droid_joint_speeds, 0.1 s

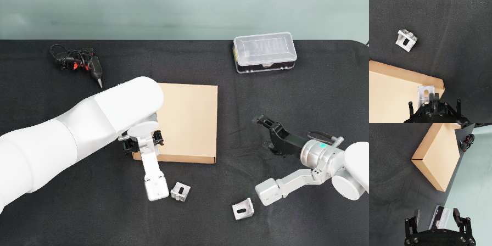R joints 63 60 -86 -89 -20 -13 14, 538 -190 117, 58 56 -59, 43 41 81, 70. L joints -97 11 126 -63 -2 -21 -58, 517 84 85, 10 3 -99, -30 95 0, 3. Camera 99 -6 1088, 43 0 -90, -1 -100 0

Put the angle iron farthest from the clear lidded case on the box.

[0.00, 0.00, 0.00, 0.00, 0.00, 0.00, 0.00, 0.00, 0.01, -0.03, 0.09, 0.27, 0.49, -0.80, 0.43, 1.00]
